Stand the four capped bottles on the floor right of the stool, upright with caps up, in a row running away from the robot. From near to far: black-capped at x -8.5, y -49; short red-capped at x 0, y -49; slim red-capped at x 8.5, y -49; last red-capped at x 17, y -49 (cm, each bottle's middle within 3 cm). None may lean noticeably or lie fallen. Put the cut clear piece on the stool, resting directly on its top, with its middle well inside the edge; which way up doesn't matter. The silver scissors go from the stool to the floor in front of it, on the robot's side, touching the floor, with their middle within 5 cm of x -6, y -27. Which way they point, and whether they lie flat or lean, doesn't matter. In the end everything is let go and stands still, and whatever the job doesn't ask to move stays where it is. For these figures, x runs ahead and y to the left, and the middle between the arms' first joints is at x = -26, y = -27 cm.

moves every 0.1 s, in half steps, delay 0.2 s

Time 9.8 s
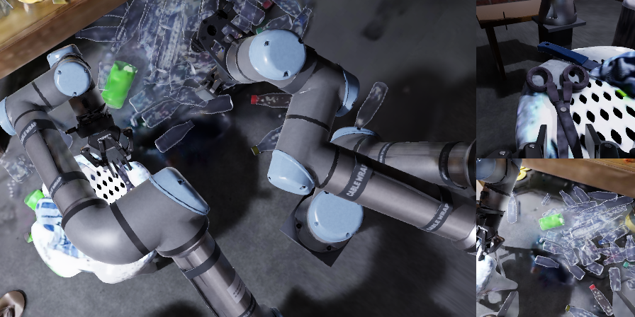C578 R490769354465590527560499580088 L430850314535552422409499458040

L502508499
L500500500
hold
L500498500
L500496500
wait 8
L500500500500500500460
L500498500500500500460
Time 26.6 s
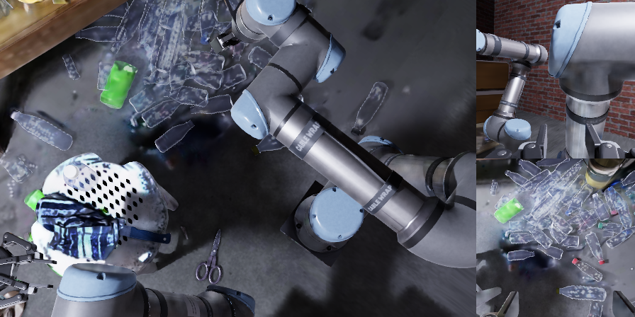C578 R506787381486596522588502548088 L419760251599493491491495401040

R657612602473564495500
R691630599470572497500
R719646588466578498500
R680618565473562500500
R709634553471570500500
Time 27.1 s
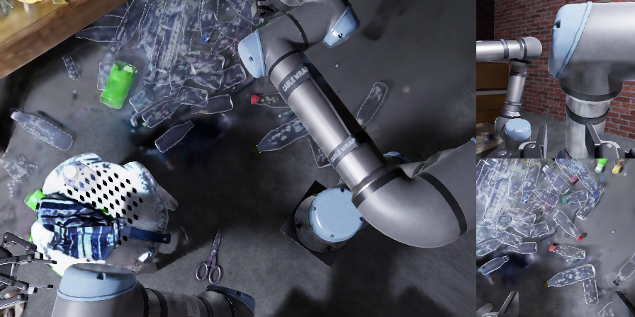C578 R531806399496599510599503512088 L419760251599493491491495401040

R727644535470572503500
R684616523477558502500
R699624509473562504500
R701626493474562506500
R705630480475564508500
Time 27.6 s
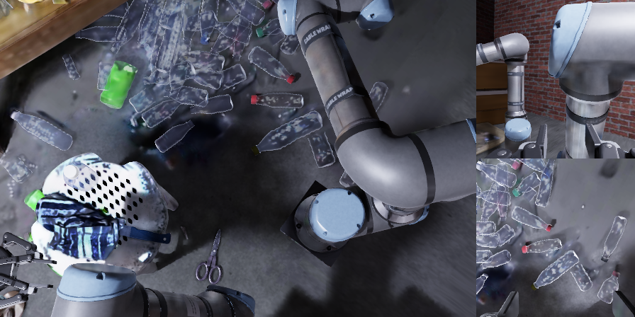C578 R562826407497600496597502476088 L419760251599493491491495401040

R694624470475562508500
R665608465479552508500
R623582470485540505500
R581552479491526504500
R547530487495516503500
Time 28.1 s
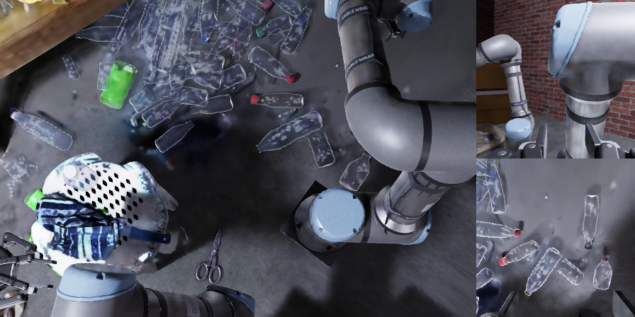C578 R591845405490598485585500447088 L419760251599493491491495401040

R523516493498508501500
R510508497
R504504500
hold
hold
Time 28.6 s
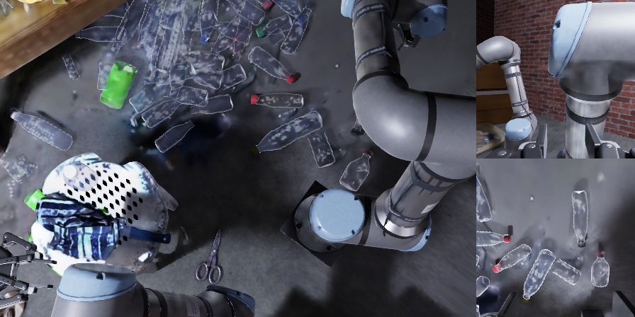C578 R598849403488598483580500440088 L419760251599493491491495401040

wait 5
R501502502
R503514505
R503530512502498499500
R504550518505498497500
R508574525506498495500
R508596530510498493500
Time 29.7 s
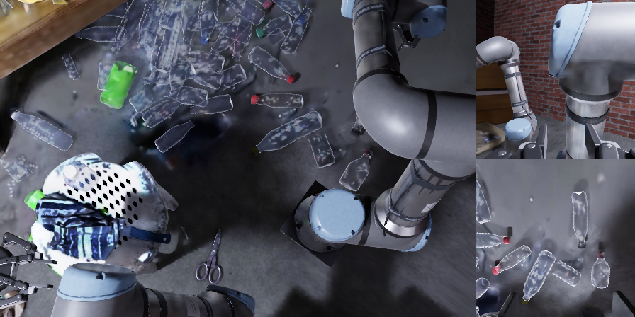C578 R599851403488598483580500440088 L419760251599493491491495401040

R509616533512496492500
R511632532513496489500
R510646531515496489500
R512658525516496488500
R511666519518496487500
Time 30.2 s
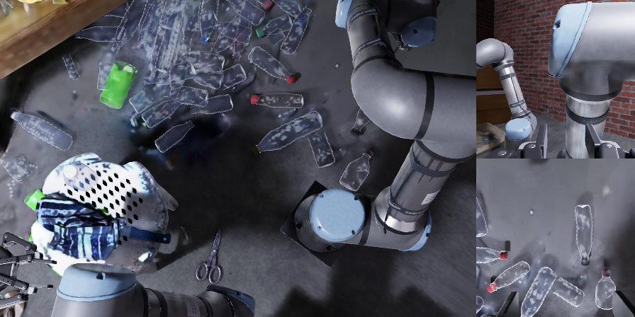C578 R600866407492599488581500441088 L419760251599493491491495401040

R511672510518496487500
R510674502520496486500
R509672491520496486500
R510666480522496485500
R509658467522496485500
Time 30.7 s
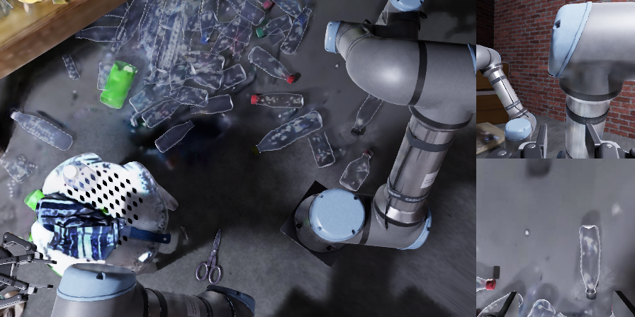C578 R602891410499600497582500443088 L419760251599493491491495401040

R508646456522496485500
R508634447522496485500
R508620438522496485500
R507606432522496485500
R508592428522498485500
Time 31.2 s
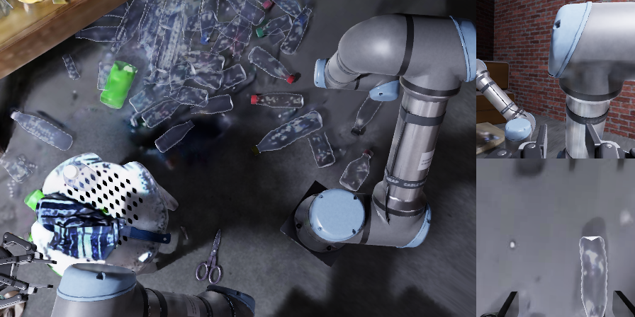C578 R604915405506599509583500444088 L419760251599493491491495401040

R508576423522498485500
R508562423520498486500
R508548423521498488500
R508536428519498489500
R507524432517500490500
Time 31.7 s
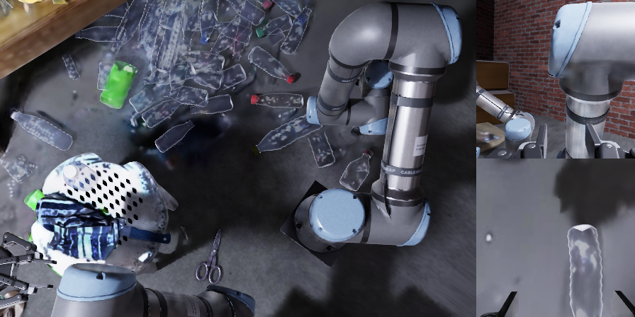C578 R605929394514597520584499445088 L419760251599493491491495401040

R507516437515500490500
R506508444512500492500
R506504453510500493500
R504502463509500496500
R503500474507500497500
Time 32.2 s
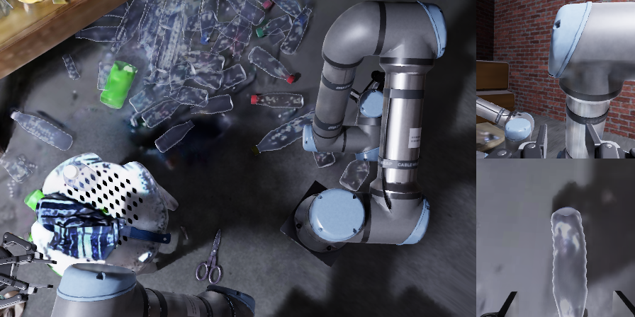C578 R606933384519594528584500445088 L419760251599493491491495401040

R501500484
R500500491
hold
hold
hold
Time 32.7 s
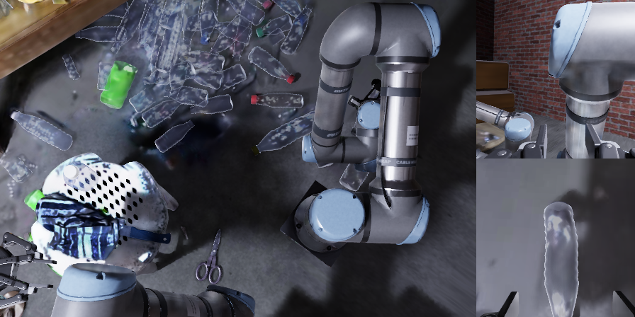C578 R607933380520593531584500445088 L419760251599493491491495401040

hold
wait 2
R503524512
R516580532
R527636551
R532650553
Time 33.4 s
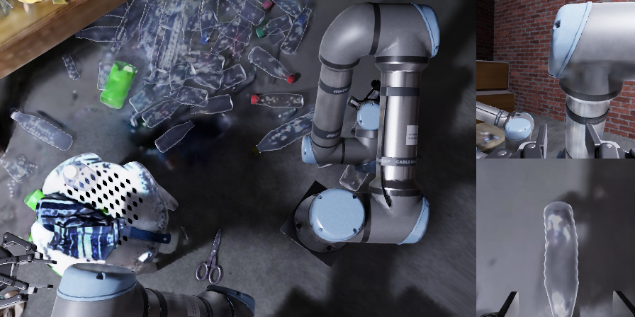C578 R607934380521593532584500445088 L419760251599493491491495401040

R526622541
R519580526
R511544513
R505522506
R504510503
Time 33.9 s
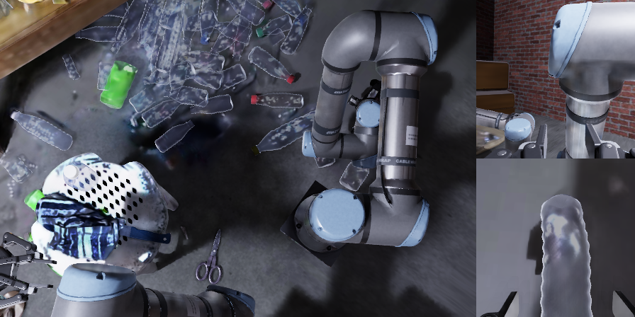C578 R611951387521593532584500445088 L419760251599493491491495401040

R501506502
hold
hold
hold
R500500500498498501460
R500500500498498501460
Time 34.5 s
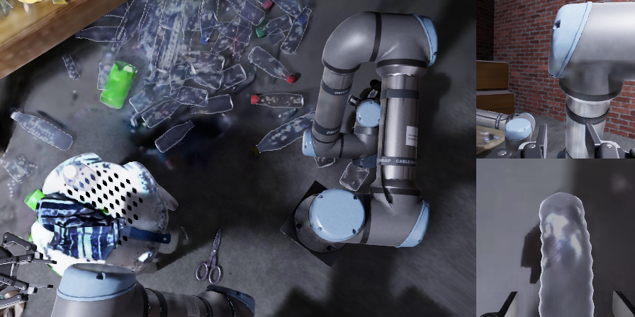C578 R611953387521593532584500445088 L419760251599493491491495401040

R500500500500498500460
hold
R502496504500500500460
R502496504500500500460
R501498502500500500460
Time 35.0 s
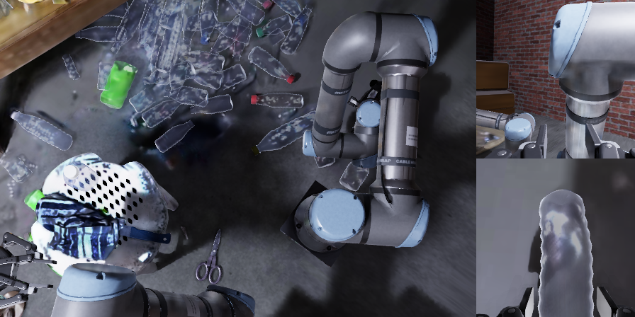C578 R611954387520593531584500446057 L419760251599493491491495401040

R501498502500500500460
R497468499500500500460
R494440496
R481402483489496510490
R467376473477492522490
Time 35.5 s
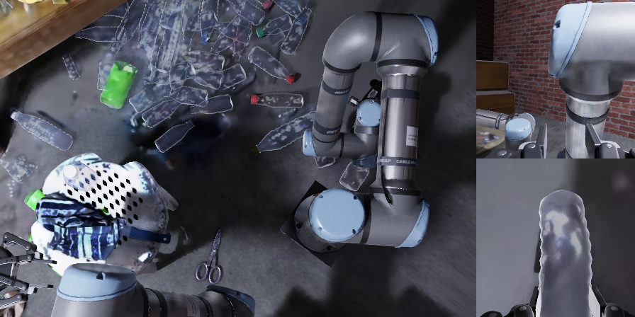C578 R611953387520593531584500446049 L419760251599493491491495401040

R452362459466488532490
R441354446459486540490
R429354434454484542490
R421356427453484545490
R414360422451484546490
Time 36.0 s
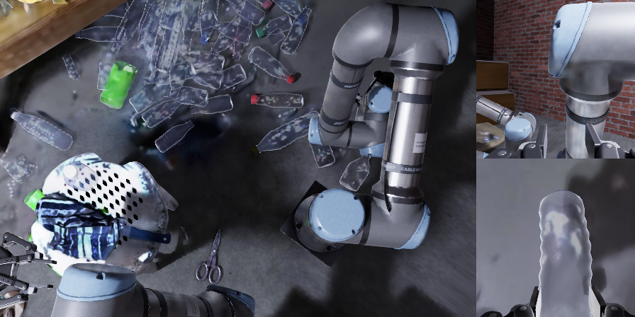C578 R605935383508598519586503450049 L419760251599493491491495401040

R409362417451484546490
R406366414451484546490
R403368413451484546490
R426398433463488533490
R450430455475492523490
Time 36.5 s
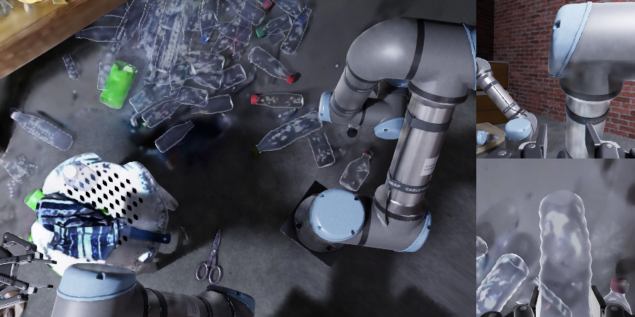C578 R593915372484599493589511455049 L419760251599493491491495401040

R473458475486496513490
R486478489495498507490
R494488496
R497494499
R498496501
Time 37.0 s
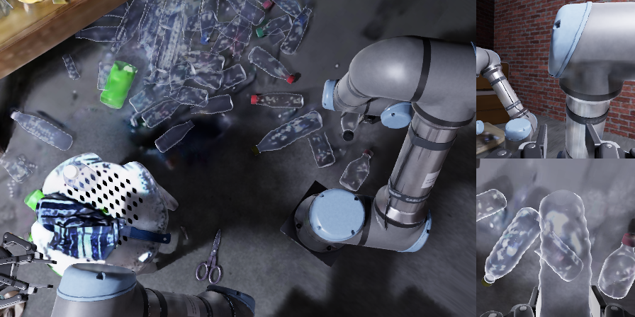C578 R585905365473594479589516457049 L419760251599493491491495401040

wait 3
R485504496497500504490
R441524484490498511490
R380548458477498522490
R314574421461498534490
R260588378443500543490
R302572391450500535490
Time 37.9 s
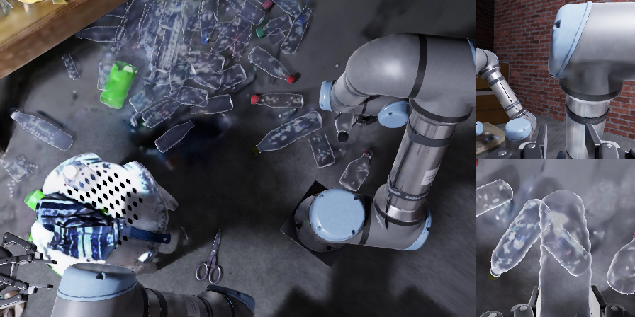C578 R578907363469592476588519457049 L419760251599493491491495401040

R287568356437502535490
R289558324426506531490
R335544350440504522490
R339536324430506520490
R357524311426508513490
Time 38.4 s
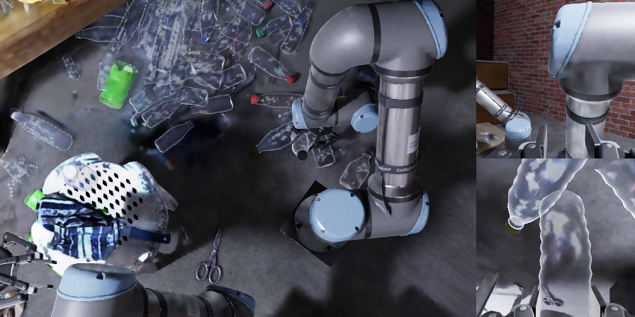C578 R546919344452573451584522450049 L419760251599493491491495401040

R371516304422508508490
R395508317427508504490
R427504356442506499490
R456500403462504498490
R477500442477502498490
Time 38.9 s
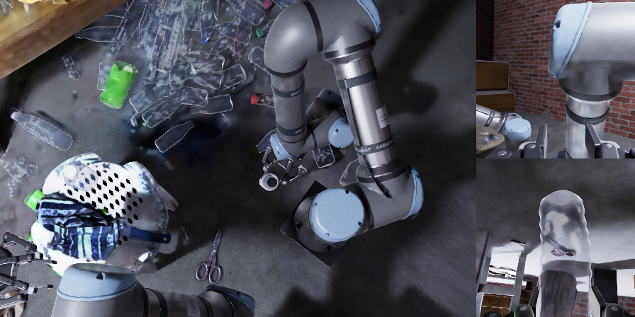C578 R524922317445547431581508442049 L419760251599493491491495401040

R488500470488500499490
R495500485493500499490
R498500492
R500500496
hold
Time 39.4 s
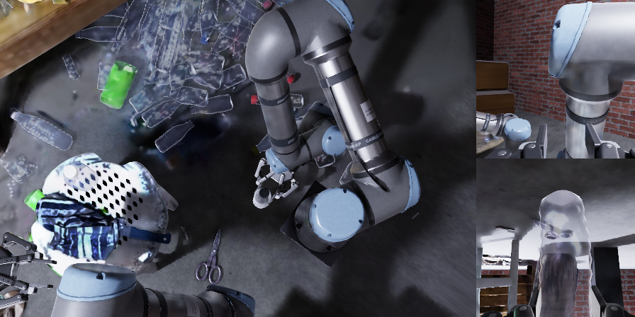C578 R520922308445538426580500440049 L419760251599493491491495401040

hold
hold
R500520500
R500556500
R499574498
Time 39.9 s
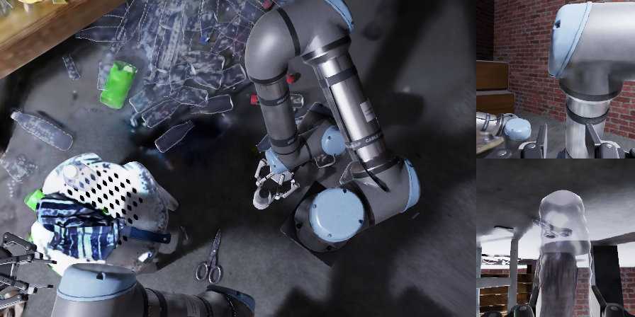C578 R520922308445537425580499440049 L419760251599493491491495401040

R500566500
R499548498
R500526500
R500514500
R500506500
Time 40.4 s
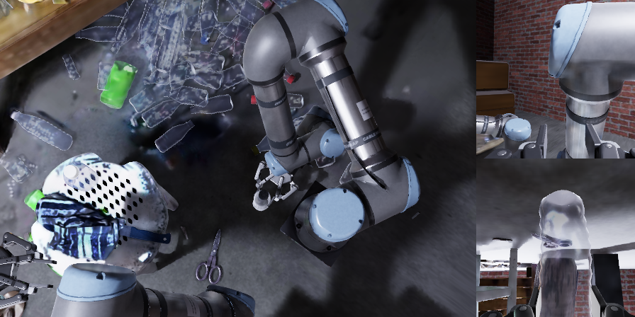C578 R520930307445537425580499440049 L419760251599493491491495401040

hold
hold
hold
hold
R500500500503500501519
R500500500503500501519
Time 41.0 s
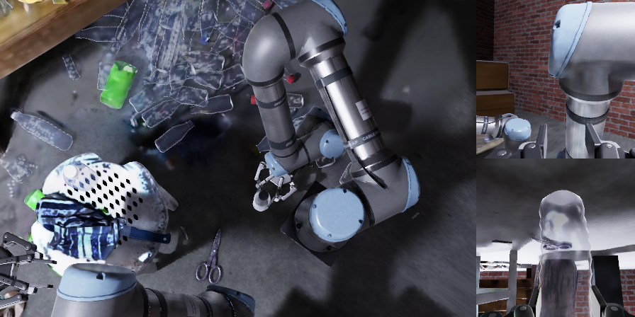C578 R520932307445537425580499440049 L419760251599493491491495401040

R500498500503500501519
R500498500500500500519
R521470525500500500519
R540442552
R560412580500500500520
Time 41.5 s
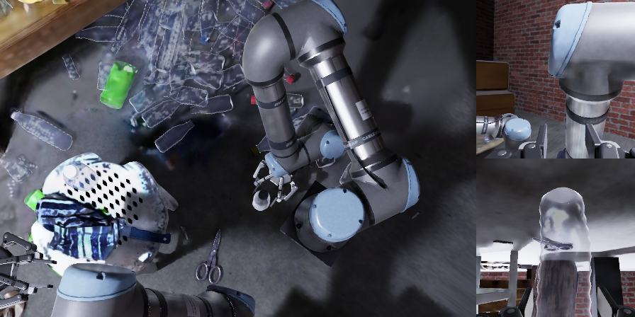C578 R520932308445537426580500440066 L419760251599493491491495401040

R574390600500500500520
R561408582500500500520
R545432558500500500520
R529458533500500500512
R514478515
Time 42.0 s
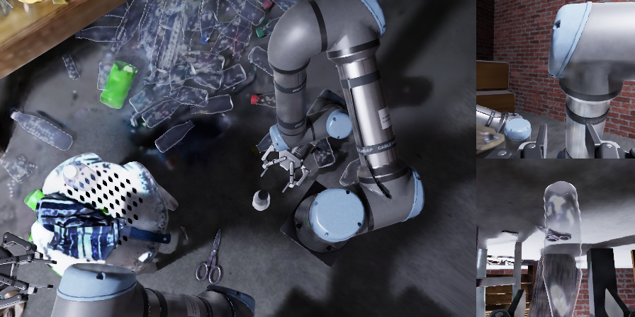C578 R527920318445537426580499440083 L419760251599493491491495401040

R508490507
R503494505
R502498504
hold
hold
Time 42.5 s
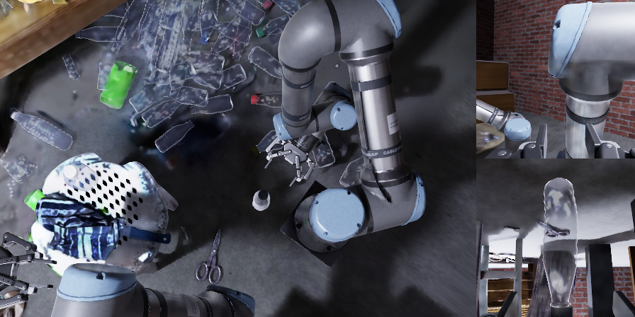C578 R530917321445537426580499440088 L419760251599493491491495401040

hold
R511504510504500500500
R543520530513500498500
R596542561526498494500
R658566591539496488500
R728582611549494481500
R697568592541496483500
R742568588542496476500
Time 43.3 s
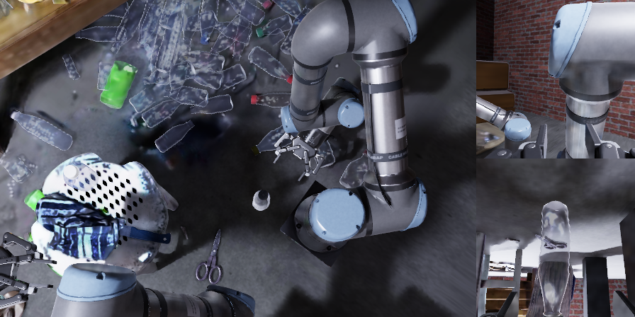C578 R540921327446545429580503441088 L419760251599493491491495401040

R773562576540496468500
R726546556532498474500
R746540542529498468500
R736528525523498469500
R702520514518498473500
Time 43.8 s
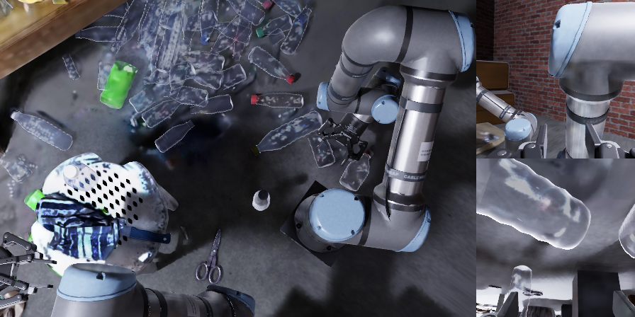C578 R575931341454566440582505443088 L419760251599493491491495401040

R647512507513500481500
R592506503507500488500
R549502501504500494500
R524500500
R512500501
